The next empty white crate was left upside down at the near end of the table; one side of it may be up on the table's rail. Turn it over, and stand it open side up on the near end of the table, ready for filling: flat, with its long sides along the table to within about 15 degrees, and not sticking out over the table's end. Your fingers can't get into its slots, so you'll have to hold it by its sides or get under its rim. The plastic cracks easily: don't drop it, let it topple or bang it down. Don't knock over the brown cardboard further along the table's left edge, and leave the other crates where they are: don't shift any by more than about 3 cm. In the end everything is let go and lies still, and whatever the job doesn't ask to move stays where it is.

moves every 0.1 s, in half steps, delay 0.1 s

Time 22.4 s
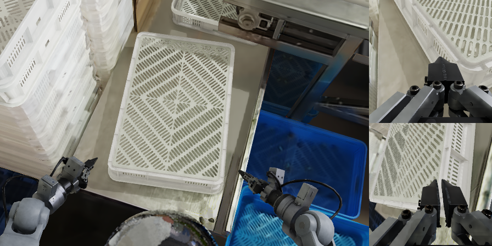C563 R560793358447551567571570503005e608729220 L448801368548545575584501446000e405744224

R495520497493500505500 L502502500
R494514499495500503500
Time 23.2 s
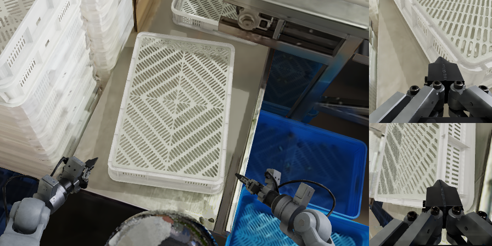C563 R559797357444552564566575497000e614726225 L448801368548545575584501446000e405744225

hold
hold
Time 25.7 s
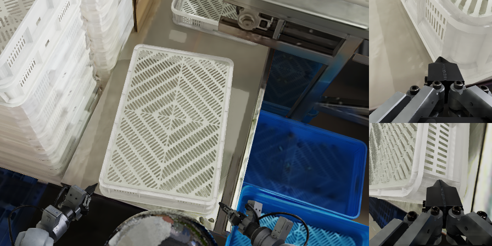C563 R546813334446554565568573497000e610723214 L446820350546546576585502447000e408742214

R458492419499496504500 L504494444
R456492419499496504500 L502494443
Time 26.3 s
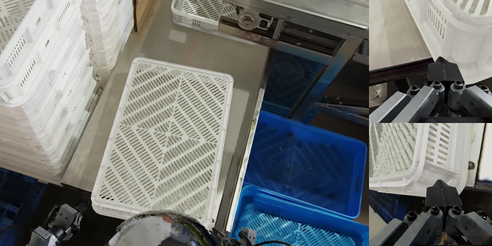C563 R540813313446554564569573497000e609714203 L441820336546546576585502448000e406734204

R481490453 L502494472498506498500
R502490470 L488490487498506498500
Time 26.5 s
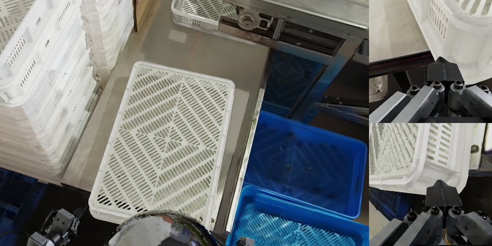C563 R539812309445553565568574497000e608713201 L440820333547546575585502447000e405733203

R520494476 L471488500
R532494484497502512514 L454474502
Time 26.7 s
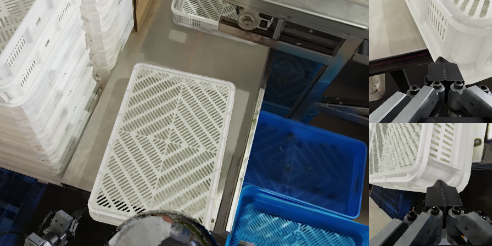C563 R540811306443552564566575498000e609711200 L438819333548546575584501445000e403731203

R531494488496506518507 L445462498
R521496486495506522510 L450444493502498500500
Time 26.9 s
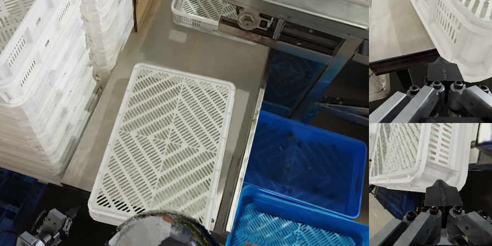C563 R543810306441549565561579496007e610710200 L432815333548546575584501446000e401729202

R511494488495508523505 L459438493504498499500
R508496491495508522500 L469442491504498499500
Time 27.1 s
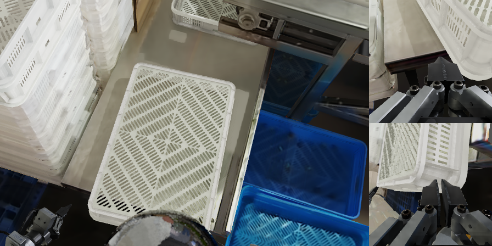C563 R544809304439544566554584493010e609710200 L428810332547545576585501447000e399725200

R503492495497506522508 L468438497507494497500
R503492497497506524507 L467434499507490495500
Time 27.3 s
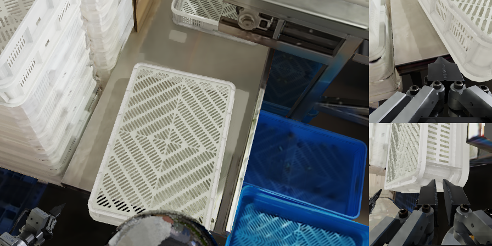C563 R544808304437540567547588491012e609711200 L424804332546543578586501449000e398722197

R505494495497508524506 L465430503509490496500
R503498495497506514500 L479454502507494497500
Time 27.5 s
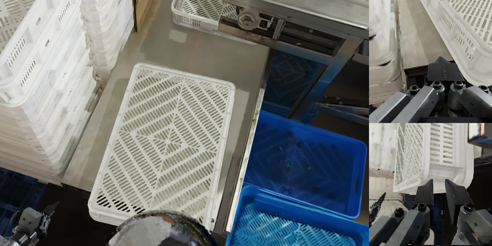C563 R545807304436535568539592489017e608712200 L420798332543541580588501452000e398720195

R501498494497504514508 L479454504507492497500
R499492496498506520508 L472442504509488496500
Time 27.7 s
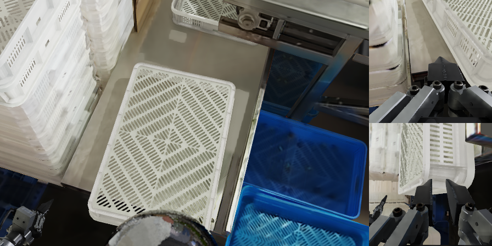C563 R545807303436533569535593488020e607712199 L418794332542539582589501454000e399718193

R501494496495506523506 L464430507511486496500
R501498496497504516500 L479452504507492497500
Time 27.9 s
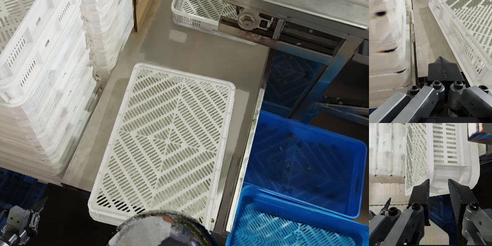C563 R546807303435529570527595486025e606713200 L414788333538535586591501459000e400717191

R502504502496504520512e485524505 L477452503507492497500
R498510508493506531512 L471440504509490496500
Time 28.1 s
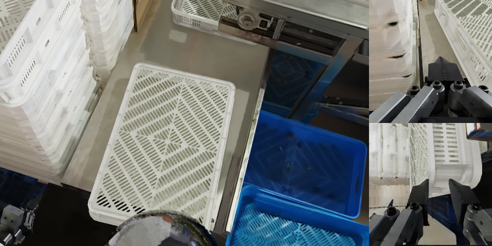C563 R546806303434525570520597485028e605716200 L412784333536533587592501462000e401715189

R500512508495506522509 L479456502507492497500
R499528514495504522518 L492476500
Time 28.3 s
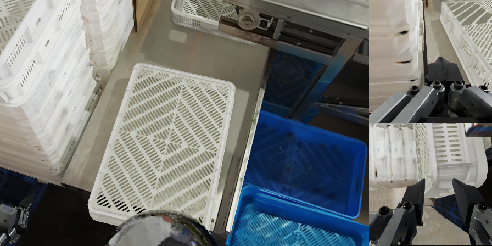C563 R546808304433521572512598482036e603719202 L409779333533531589594501465000e402714187

R495536522493504533516 L496486501502498498500
R496548530490504535528 L498490502
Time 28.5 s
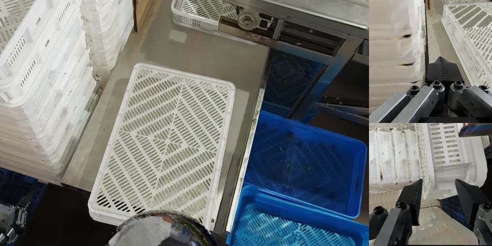C563 R545811306432514572499598480048e601725205 L408778333532530590594501466000e402714187

R499548524490502528520 L502494500
R499538516493502521513 L502494500
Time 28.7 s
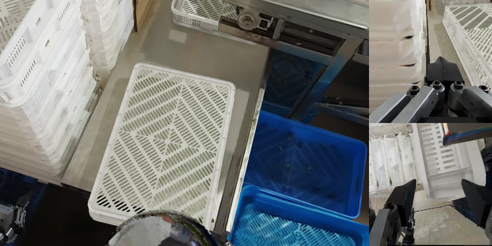C563 R545815309431509572489597477064e598731211 L408777333532530590594501466000e402714187

R499530514494502517518 L502496500
R497526512494502517515e500526547 L502496500
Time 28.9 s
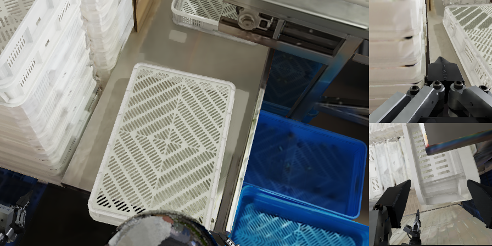C563 R545818310431506572482595476071e597734215 L409777333532530590594501466000e402714187

R499522512495502513511e506522546
R497520505496498509500
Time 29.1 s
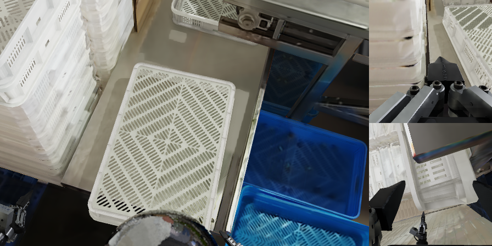C563 R545820312432503573477594475081e596737219 L409777333532530590594501466000e402714187

R497516503498500510500
R499510504498500508500
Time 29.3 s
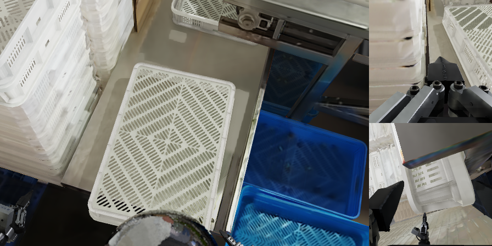C563 R545822313432501573474593474082e596738222 L409777333532530590594501466000e402714187

R497512503496500507506e504508528
R501512506496500507506e505510532
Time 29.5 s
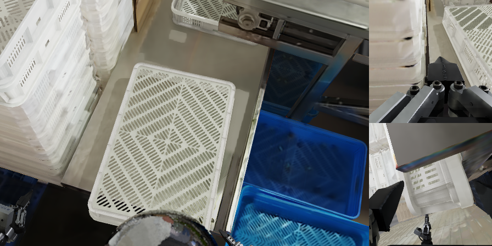C563 R545823313432500574471592473083e596740224 L409777333532530590594501466000e402714187

R497512503498498508505
R500506502
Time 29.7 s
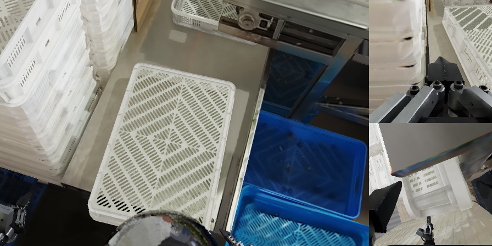C563 R544824314432499573469591473087e596741227 L409777333532530590594501466000e402714187

R498504500
hold
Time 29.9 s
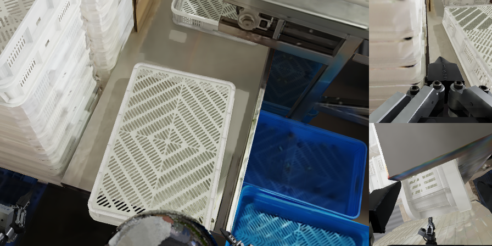C563 R544824314432499573469591472088e595741228 L409777333532530590594501466000e402714187

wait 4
R504500509
R508500518
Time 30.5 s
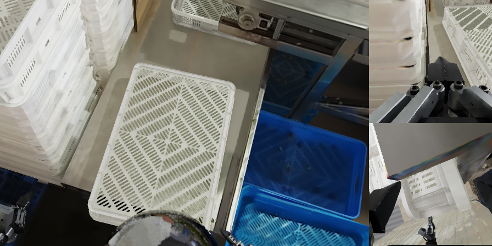C563 R544824314432499573468591472088e595742228 L409777333532530590594501466000e402714187

R506500530
R502502537
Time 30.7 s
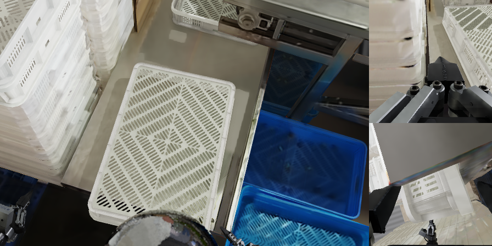C563 R545824317431498573468591472088e595742229 L409777333532530590594501466000e402714187

R487502532e508502520
R473500523e507500516
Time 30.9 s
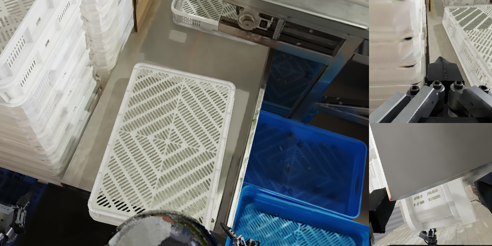C563 R544825321432498573468591472088e595742231 L409777333532530590594501466000e402714187

R468490507
R472480506
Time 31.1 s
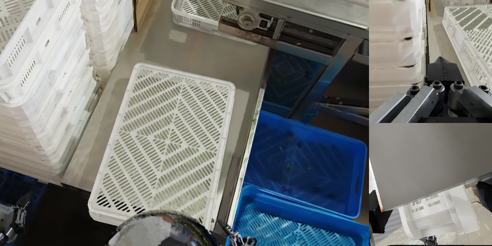C563 R540824322432499573468591472088e596742232 L409777333532530590594501466000e402714187

R487464503
R496452501
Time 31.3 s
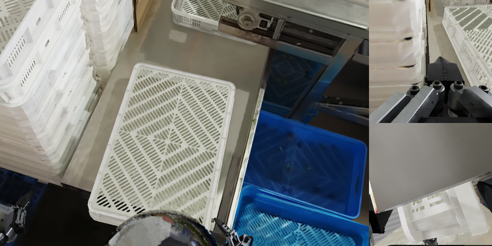C563 R539821322431499573468590472088e598741230 L409777333532530590594501466000e402714187

R496432499502498500500e557456484
R492416500504496501500e566450490
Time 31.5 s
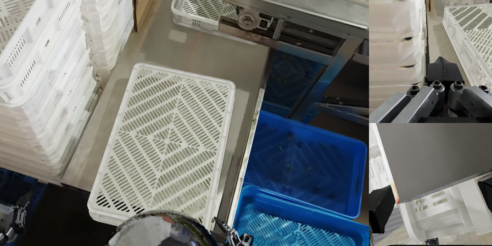C563 R539816322432499573469591472088e602737228 L409777333532530590594501466000e402714187

R478402497511488498500
R472392496515488495500
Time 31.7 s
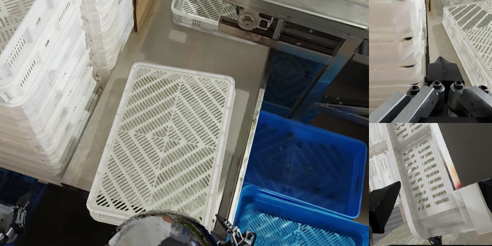C563 R538808322429498570471592473089e608732227 L409777333532530590594501466000e402714187

R470390498523486491500
R466390497527482487500
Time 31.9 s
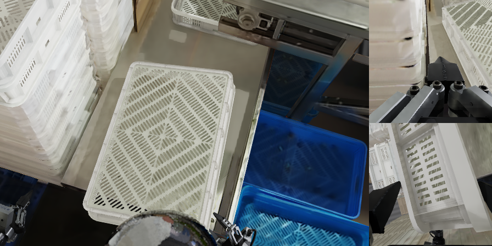C563 R535798322426497567476594478089e613727226 L409777333532530590594501466000e402714187

R462396498531482488500
R460396497531482488500
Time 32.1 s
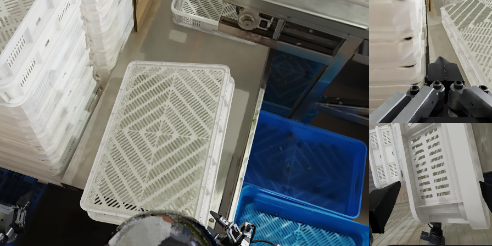C563 R532788321421494561482597486089e618723227 L409777333532530590594501466000e402714187

R455398500528480496495
R451396502525478499495
